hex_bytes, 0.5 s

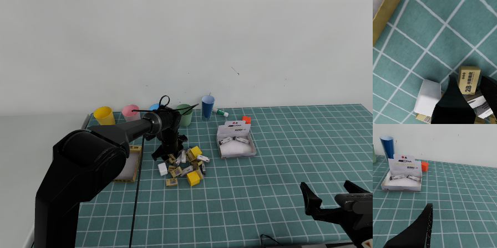R 363 426 164, 7 35 93, 99 -15 -2, 100. L -57 585 343, -1 100 -1, 77 1 63, 38. Camera 603, 1 75 66, 100 -1 0

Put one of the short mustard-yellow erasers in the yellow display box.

8008008008008008000008028077FC80F7FA7FFA58
